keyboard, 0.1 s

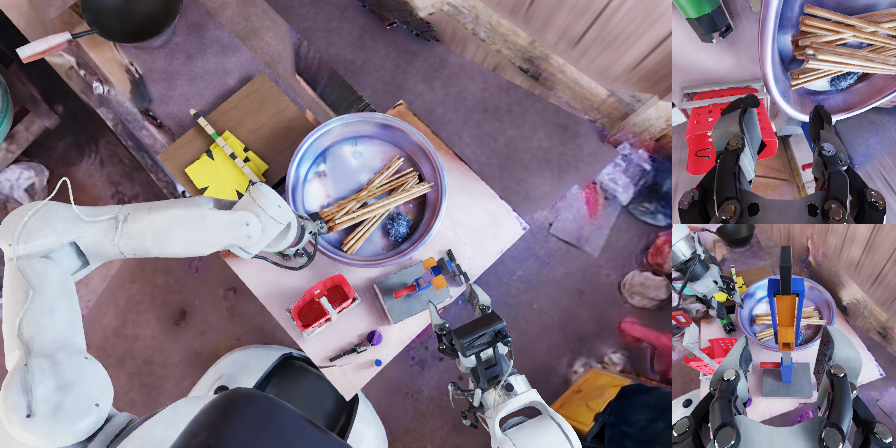R 179 851 81, -39 26 88, 91 0 40, 62. L -43 1028 210, 32 94 9, 69 -30 66, 43. Camera 1176, 0 97 23, 100 0 0

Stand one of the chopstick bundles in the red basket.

L> d6 w5 i2 e4 j1 x1
